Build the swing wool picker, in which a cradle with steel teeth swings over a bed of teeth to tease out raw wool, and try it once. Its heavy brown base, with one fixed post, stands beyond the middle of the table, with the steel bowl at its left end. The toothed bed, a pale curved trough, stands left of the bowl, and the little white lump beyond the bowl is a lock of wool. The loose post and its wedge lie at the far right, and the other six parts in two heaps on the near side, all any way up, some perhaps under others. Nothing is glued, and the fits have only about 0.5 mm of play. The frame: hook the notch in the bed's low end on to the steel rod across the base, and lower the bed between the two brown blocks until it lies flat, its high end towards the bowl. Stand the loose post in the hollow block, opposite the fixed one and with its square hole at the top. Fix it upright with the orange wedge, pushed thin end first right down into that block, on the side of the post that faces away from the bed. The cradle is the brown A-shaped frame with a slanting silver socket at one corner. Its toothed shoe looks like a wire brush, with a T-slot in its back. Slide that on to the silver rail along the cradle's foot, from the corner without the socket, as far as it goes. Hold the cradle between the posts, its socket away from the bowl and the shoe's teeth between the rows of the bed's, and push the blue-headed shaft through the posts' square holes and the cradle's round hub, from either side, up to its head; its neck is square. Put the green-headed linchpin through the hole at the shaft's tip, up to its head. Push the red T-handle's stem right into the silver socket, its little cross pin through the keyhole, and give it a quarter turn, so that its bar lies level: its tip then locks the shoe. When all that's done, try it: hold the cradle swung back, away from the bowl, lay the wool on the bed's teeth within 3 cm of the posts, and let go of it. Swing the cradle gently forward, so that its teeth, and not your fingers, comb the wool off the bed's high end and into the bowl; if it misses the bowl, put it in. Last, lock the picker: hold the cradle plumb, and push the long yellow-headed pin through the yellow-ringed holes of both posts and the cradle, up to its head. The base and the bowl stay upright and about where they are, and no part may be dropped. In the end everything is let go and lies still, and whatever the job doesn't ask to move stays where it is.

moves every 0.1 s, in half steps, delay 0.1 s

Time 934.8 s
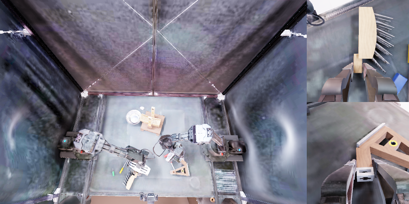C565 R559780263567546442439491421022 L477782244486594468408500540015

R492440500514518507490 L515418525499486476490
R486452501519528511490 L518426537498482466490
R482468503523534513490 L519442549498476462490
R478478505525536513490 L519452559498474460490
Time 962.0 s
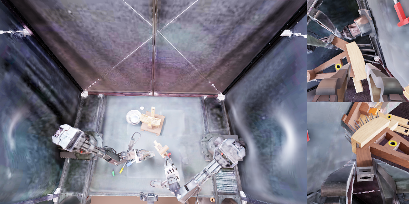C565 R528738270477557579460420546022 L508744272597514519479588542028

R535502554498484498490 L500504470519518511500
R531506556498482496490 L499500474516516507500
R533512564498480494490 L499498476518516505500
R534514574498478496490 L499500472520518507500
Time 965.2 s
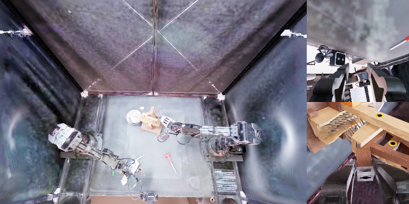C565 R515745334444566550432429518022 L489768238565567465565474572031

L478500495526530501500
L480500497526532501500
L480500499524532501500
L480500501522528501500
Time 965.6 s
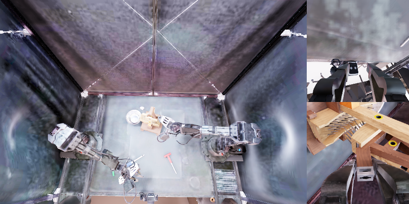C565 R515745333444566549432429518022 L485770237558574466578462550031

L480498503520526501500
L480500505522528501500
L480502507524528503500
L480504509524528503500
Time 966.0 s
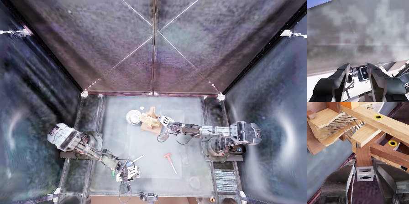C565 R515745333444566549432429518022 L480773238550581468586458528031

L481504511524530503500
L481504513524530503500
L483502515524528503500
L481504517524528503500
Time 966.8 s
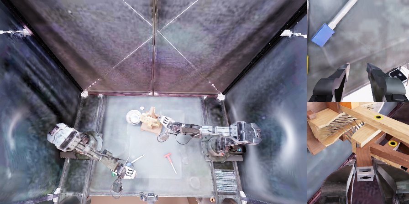C565 R515745333444566549432429518022 L472777244534592480589462475031

L481494521524530505500
L481494519524532505500
L483492521522532505500
L483494523522532505500
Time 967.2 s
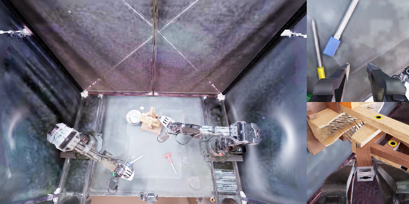C565 R515745333444566549432429518022 L469778248527596489581471450031

L483490525522530505500
L483490525522530507500
L483490527522530507500
L485488525520526507500
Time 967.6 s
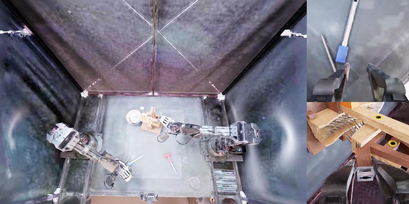C565 R515745333444566549432429519022 L466778253521598498569484429031

L491488519514518505500
L491488515512514503500
L493490514510514503500
L493490514510514503500
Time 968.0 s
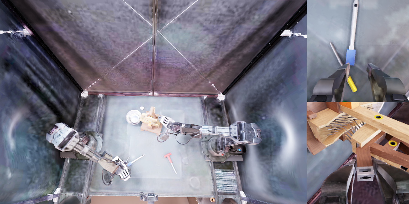C565 R515745333444566549432429519022 L464778256518598505559494419031

L493490514508510504500
L495490512508508504500
L495490510506508502500
L496490504
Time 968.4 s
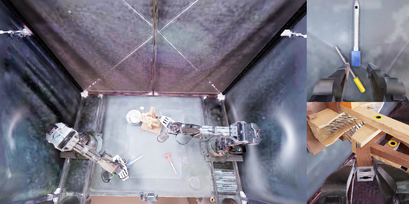C565 R515745333444566549432429519022 L463777258516598510552500414031

L498492504
L496496502
L496496502
L496496502
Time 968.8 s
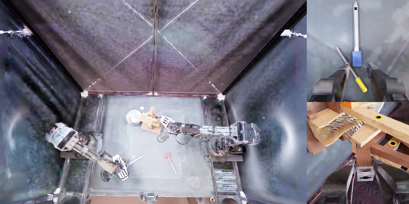C565 R515745333444566549432429519022 L463776258517598510551500414031

L498494502
L496498502
L496500502
hold
hold
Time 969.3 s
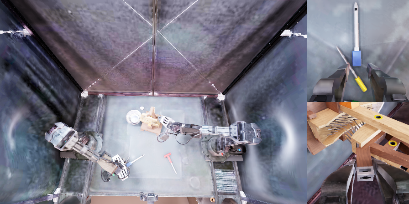C565 R515745333444566549432429519022 L463776258517598510551500414031

hold
R504508502502500500490 L500514504500498502500
R504514500504498500490 L502528504500496502500
R504522498 L504540506
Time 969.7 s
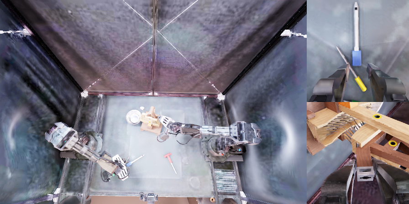C565 R515745334443565550434427518022 L463777258517598509552499414031

R508528496 L506548506502496504500
R508524496 L504536508
R508532496 L502528508
R508538498 L502522506
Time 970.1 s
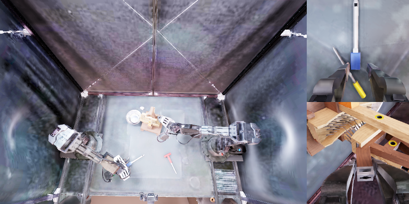C565 R515747334443564551434427517022 L464782258516598510553500415031

R508534498 L502520506
R508532498 L502518508
R508530498 L502516508
R510532499 L500516508
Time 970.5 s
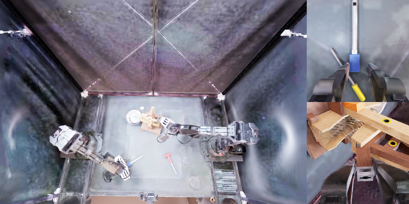C565 R514750334442564550434427517022 L464784258516598510553500415031

R510532497 L500516508
R510526499 L498514508
R510522499 L499518510
R510516497 L501520510
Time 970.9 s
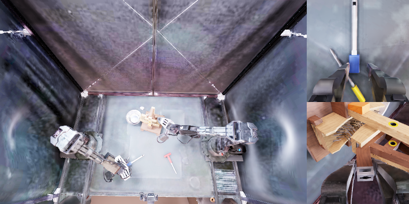C565 R514752334442564550433427516022 L465784258516598510553500415031

R508514498 L499520510
R510514497 L499520510
R510516499 L497520512
R508510500 L497520510
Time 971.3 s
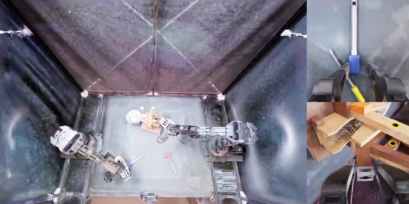C565 R515753334443565550433428516022 L465784257517598510553499415032

R504506500 L499518510
R502504500 L499518510
L497518510
L497518510
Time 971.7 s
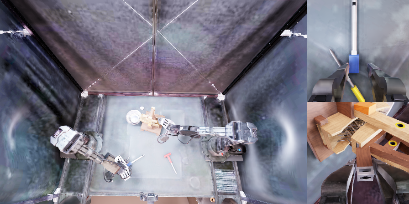C565 R515754334443565550432428517022 L465784258517598510553499415032

L499518512
L497518510
L498512508
L498504504502500502500
L496492502
L496480498500502502500
L494462498
L496448496
L498456498500502498500
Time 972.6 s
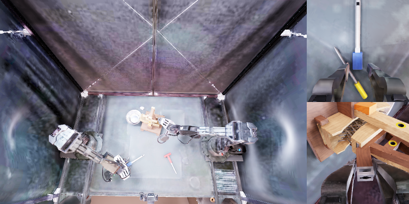C565 R515754334443565550432428517022 L463780259515598511554501416032

L500470500
L504484498
L508490496
L508494494
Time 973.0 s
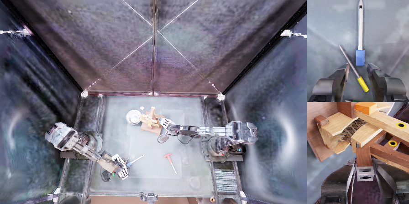C565 R515754334443565550432428517022 L462777259515598511554501416032

L506494494
L508494494
L506496496
L504498496
hold
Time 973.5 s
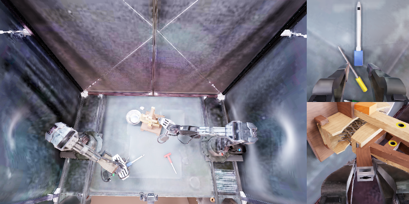C565 R516754334443565550432428517022 L463776259516598510553501415032

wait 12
L502514500
L504528502502500502500
L504536502
L504538504
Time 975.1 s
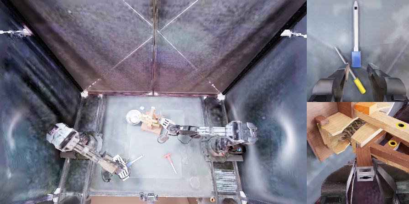C565 R515754334443565550432429517022 L464779258516598510552500414032

L504534506
L500522508
L500518508
L497522510
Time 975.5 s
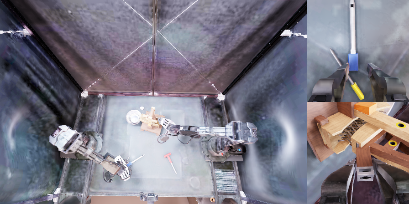C565 R515754334443565550432429517022 L465782257516598510551500414032

L499524512
L497524514
L497524514
L495522516504494502500
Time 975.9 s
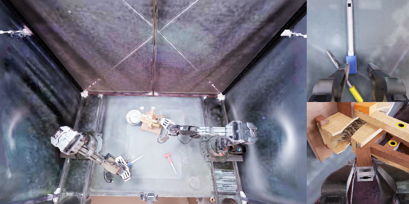C565 R515754334443565550432429517022 L466784256517598510551500414032

L491520519504496504500
L491520517504496504500
L491520515
L489518515
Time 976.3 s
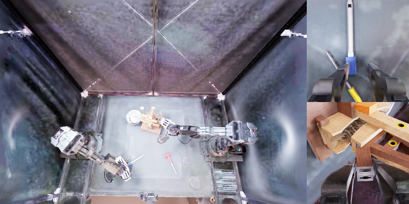C565 R515754334443565550432429517022 L466784257518598510552499415032

L489518517502498506500
L491518517
L489520517502498506500
L489520517502498506500
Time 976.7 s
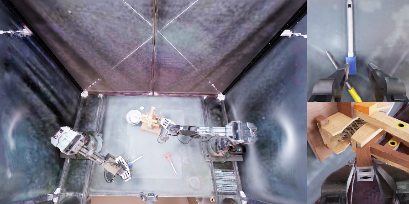C565 R515754334443565550432429517022 L466784257518598510552499414032

L489518515
L495510510502498504500
L496504506502500502500
L494492504
L490478501
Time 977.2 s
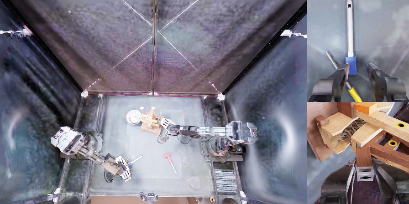C565 R516754334443565550432429517022 L466784257518598510552500414032

L486462505
L486448503500500502500
L486458507
L489474511500496504500
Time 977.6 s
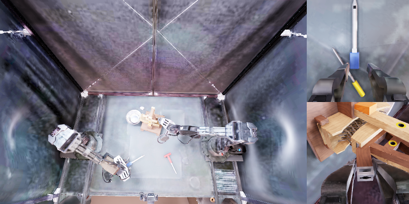C565 R516754334443565550432429517022 L464777258516598511552502414032

L491488511
L494494508
L500494506
L500496506
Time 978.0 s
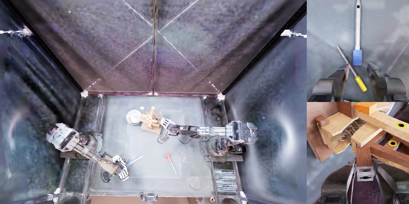C565 R516754334443565550432429517022 L463777258514598511552502415032

L500496504
L500498504
L500498504
L500500504
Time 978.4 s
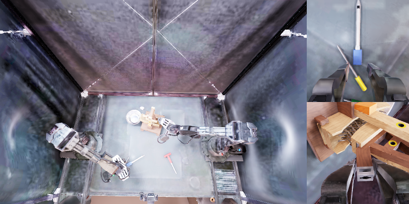C565 R516754334443565550432429517022 L463776258515598511553502415032

hold
hold
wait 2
L504514502
L508526502500502498500
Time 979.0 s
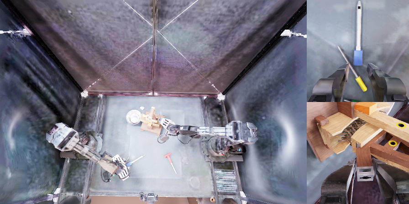C565 R516754334443565550432429517022 L463776258515598511553502415032

L508536500
L504542502
L500538502
L498528504
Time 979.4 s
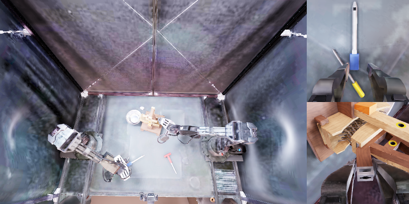C565 R516754334443565550432429517022 L465780258517598510552500414032

L496526504
L494528506
L496528506
L496526506
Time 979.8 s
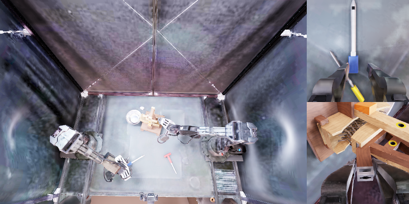C565 R515754334443565550432429517022 L466783258517598510552500414032

L494526508
L494524506
L494520506
L492518506
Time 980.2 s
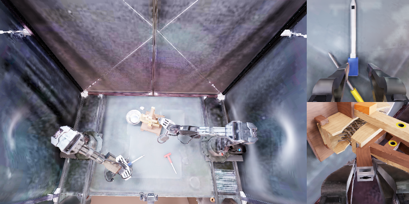C565 R515754334443565550432429517022 L466784258517598510552500414032

L490520507
L490520507
L490520507
L490518507
L492518506
L490520507
L490520507
L490518507
L494512504502502502500
L498504504
L494492502
L492480498
L488462497
L486450493500502502500
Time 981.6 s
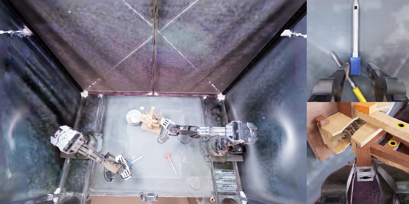C565 R515754334443565550432429517022 L465782259516598511552501415032

L486460495
L488476493500504502500
L492488492
L496494492
